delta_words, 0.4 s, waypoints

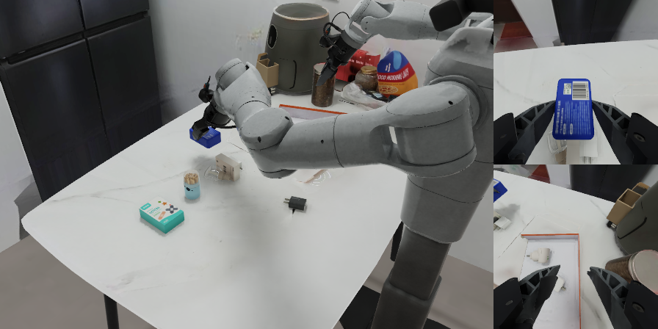R 248 651 1354, -48 87 15, 29 0 96, 52. L -119 716 1125, -39 84 38, 69 -1 73, 56. Camera 817, 0 59 81, 100 0 0

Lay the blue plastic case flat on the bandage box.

R right 0 tipaway 0 open 1 L left 50 up 43 near 128 ccw 1 close 17
